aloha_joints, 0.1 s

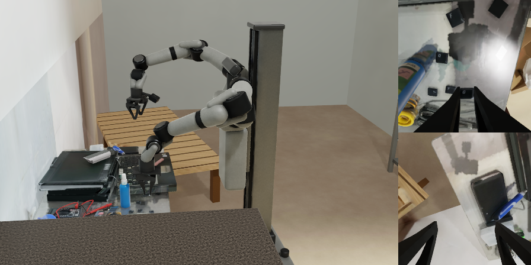R joints -112 52 -109 -70 -1 -62 -56, 428 -294 177, 0 0 -100, 42 91 0, 67. L joints -85 73 -89 -112 7 25 -62, 412 276 58, 1 0 -100, -100 6 -1, 16. Torso joints 309. Base. Camera 453 1826 855, -14 -93 -34, -99 15 0
[-1.479, 1.269, -1.560, -1.962, 0.126, 0.430, -1.085, 0.18, -1.951, 0.911, -1.899, -1.222, -0.011, -1.076, -0.984, 0.75, 0.309, 0.000, 0.000, 0.000]

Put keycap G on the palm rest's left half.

[-1.494, 1.270, -1.561, -2.019, 0.146, 0.486, -1.086, 0.14, -1.951, 0.911, -1.899, -1.222, -0.011, -1.076, -0.984, 0.76, 0.309, 0.000, 0.000, 0.000]
